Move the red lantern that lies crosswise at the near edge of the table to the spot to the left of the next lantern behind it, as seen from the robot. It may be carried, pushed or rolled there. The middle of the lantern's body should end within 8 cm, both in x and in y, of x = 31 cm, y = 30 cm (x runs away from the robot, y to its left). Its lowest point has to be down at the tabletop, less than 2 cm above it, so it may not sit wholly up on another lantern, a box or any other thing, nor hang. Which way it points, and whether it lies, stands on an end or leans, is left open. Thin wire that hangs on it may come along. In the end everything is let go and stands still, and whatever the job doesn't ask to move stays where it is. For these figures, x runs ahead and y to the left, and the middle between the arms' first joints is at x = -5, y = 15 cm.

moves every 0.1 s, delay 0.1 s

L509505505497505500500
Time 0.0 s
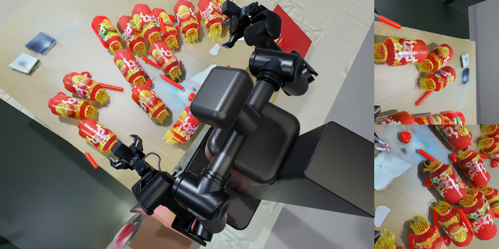C576 R540753414443582505512502599107e613739355 L434753291437557552563499578107e520749218

L519510510494511499500
L535516517490519498500
L546519522487524498500e466488471
L550519525487526498500e458490481
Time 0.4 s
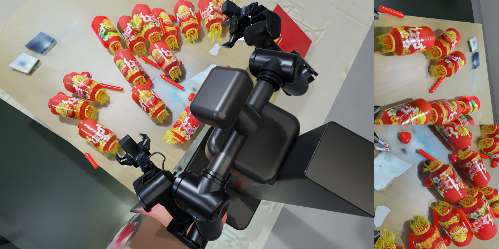C576 R540753414443582505512502599107e613739355 L448759298452566558580506560107e512746212

L547518523486525499500
L549517525487525499500
L544517523487525500500
L543518523486526500500
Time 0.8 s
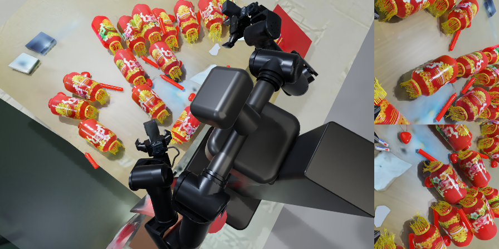C576 R540753414443582505512502599107e613739355 L469767307475578558596511526107e490741211

L544519524486526499500e431482540
L540522524486526500500e440482550
L539524523486527500500
L536525522486527499500
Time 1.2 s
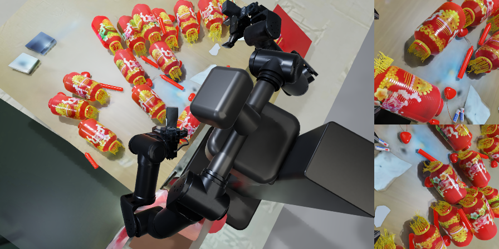C576 R540753414443582505512502599107e613739355 L488777316498589545599510486107e467734228

L533526520486527499500e466476563
L522525516488523501500
L515523512490519502500
L510518507493514501500
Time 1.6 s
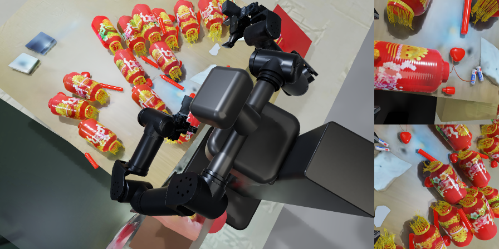C576 R540753414443582505512502599107e613739355 L500787323512595527588502453107e457728249

L505513505495510500500e484475524
L500507502497505501500e487481514
L495502500499502502500
hold
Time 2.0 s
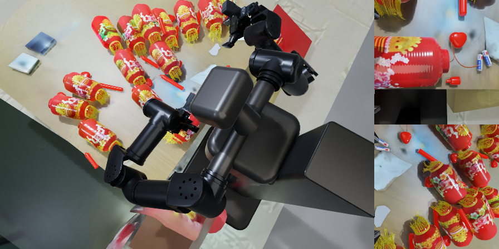C576 R540753414443582505512502599107e613739355 L501791324515597521584499446107e454722256

hold
hold
hold
L500509502
L502517503500499500500
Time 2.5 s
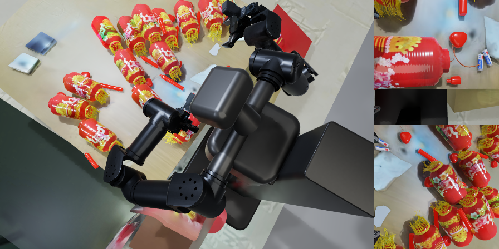C576 R540753414443582505512502599107e613739355 L501792325515596522584500446107e454722257

L504525502
L506529503499499500500e501498508
L506531502e501498510
L502530504
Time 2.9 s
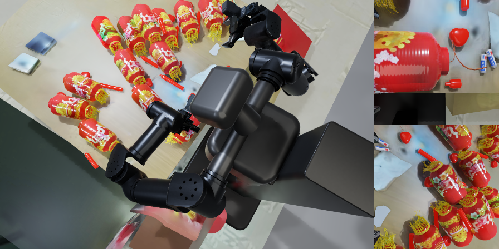C576 R540753414443582505512502599107e613739355 L503804327514596522585500447107e455723259

L503523503
L504516501
L503510500
L502507500
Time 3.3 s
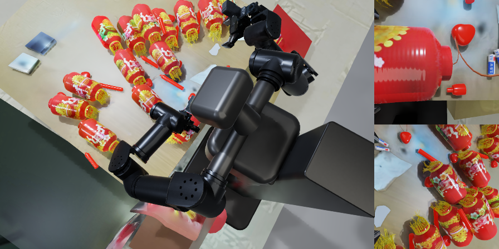C576 R540753414443582505512502599107e613739355 L503809328513597522585500447107e456724261

L502504500500500500470
L502502500500500500470
L502501500500500500476
L502502500500500500476
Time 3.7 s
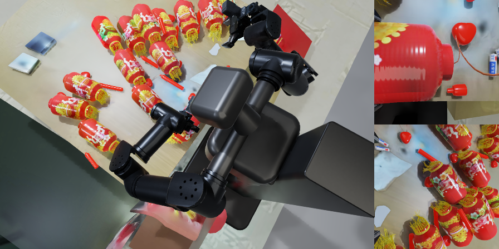C576 R540753414443582505512502599107e613739355 L504810328513597522585501447101e456724261

L501502499500500500476
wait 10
L500492498
L500482497
L497467496
L493458495
L491462496
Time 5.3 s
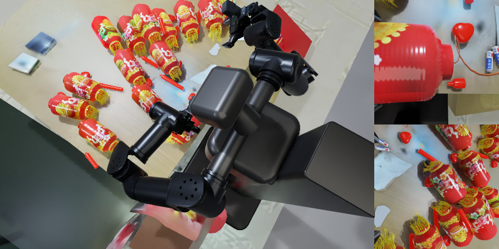C576 R540753414443582505512502599107e613739355 L503798325514597521585500447101e453721259

L492469496e485478498
L495483498e488482501
L494494502
L499499501
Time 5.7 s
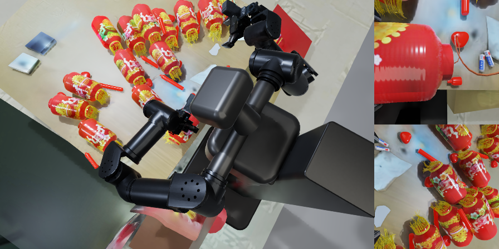C576 R540753414443582505512502599107e613739355 L501792324514597522585500447101e450717258

hold
L500498501
L500498501
hold
L499498501
L499498501
L500499501
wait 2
L495488500500496499490
L491476498500493499490
L475474495501483500490
L464476492501474501490e486482471
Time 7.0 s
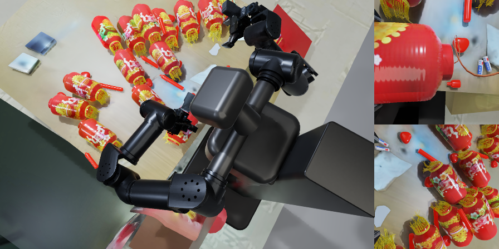C576 R540753414443582505512502599107e613739355 L497784322511597524591500458101e449714253

L457485489500471500490e487481465
L454491488500472501490
L453497486500471501490
L453501484500472500490
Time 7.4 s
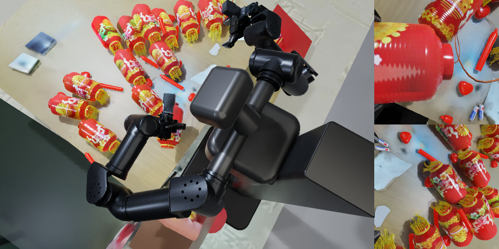C576 R540753414443582505512502599107e613739355 L477780317499596526600500504101e446710237

L451509482499473499490
L448514482499473500490
L451523483499477500490
L455529484500482500490
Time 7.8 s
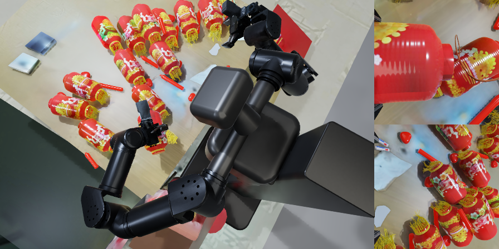C576 R540753414443582505512502599107e613739355 L459785311491597524593500535101e447709227

L463539485500487500490e510513488
L469545487499491499490e510517496
L483541491499495498490
L491533496
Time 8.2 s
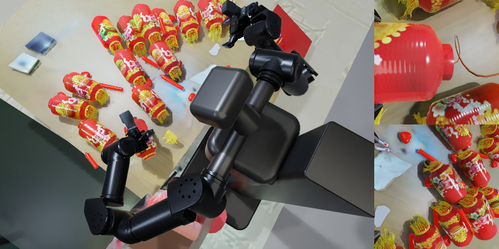C576 R540753414443582505512502599107e613739355 L445801307487597523588500548101e450713223

L498524498
L501518498
L501511500
L501507500
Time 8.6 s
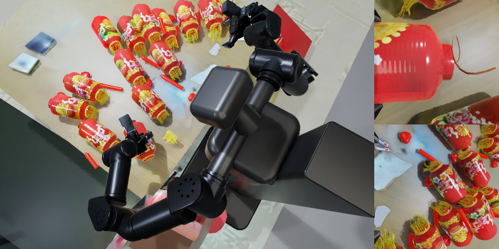C576 R540753414443582505512502599107e613739355 L445809306488597523588500548101e451716224

L500504500
L501502500
hold
hold
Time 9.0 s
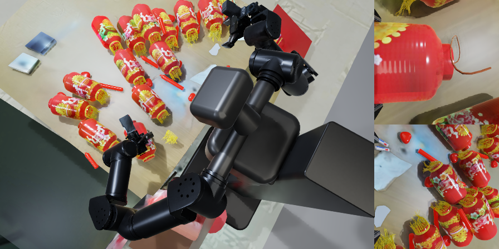C576 R540753414443582505512502599107e613739355 L445810306488597523588500548101e451717225

hold
L501501500500500500514
L500500500500500500506
L500500500500500500505
hold
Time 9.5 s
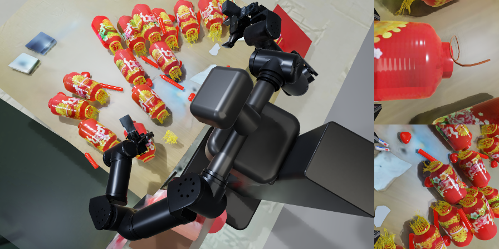C576 R540753414443582505512502599107e613739355 L445810306488597523588500548106e451717225

hold
hold
hold
L501491498
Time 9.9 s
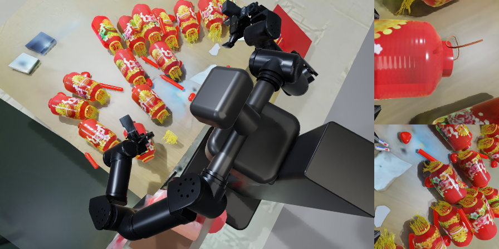C576 R540753414443582505512502599107e613739355 L445810306488597523588500548106e451716224

L502483496
L502467493
L503455491
L502454492
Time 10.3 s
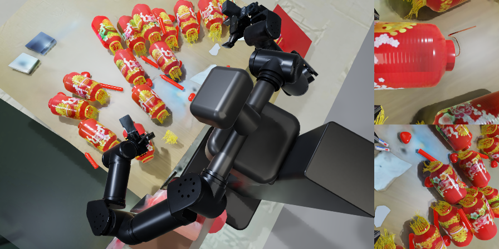C576 R540753414443582505512502599107e613739355 L447798303489597522587499548106e450712220

L502459492
L500477496
L497492500e502501497
Le502504500
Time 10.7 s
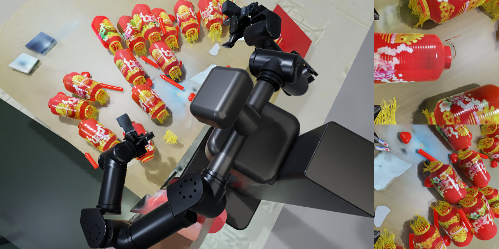C576 R540753414443582505512502599107e613739355 L448788301488597523588500548106e450708216

hold
hold
hold
hold
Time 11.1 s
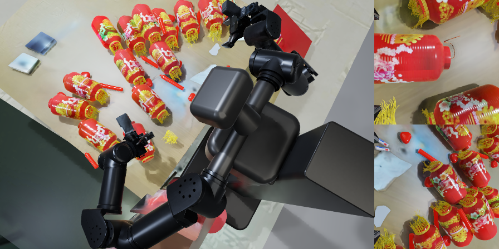C576 R540753414443582505512502599107e613739355 L448788301488597523588499548106e450709216

hold
hold
hold
hold
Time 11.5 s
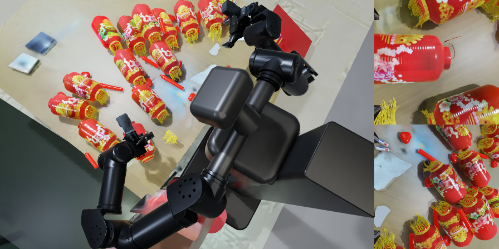C576 R540753414443582505512502599107e613739355 L447788301488597523588500548106e450709216

hold
hold
hold
hold
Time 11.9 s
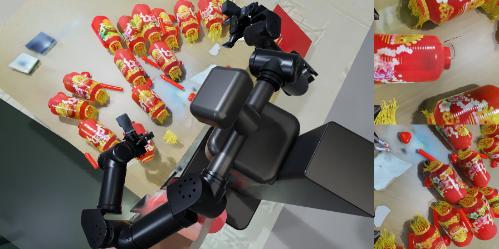C576 R540753414443582505512502599107e613739355 L447788301488597523588500548106e450709216

hold
hold
hold
hold
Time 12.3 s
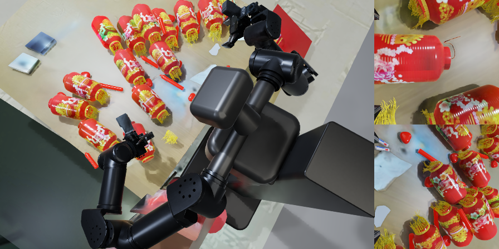C576 R540753414443582505512502599107e613739355 L447788301488597523588500548106e450709216

done
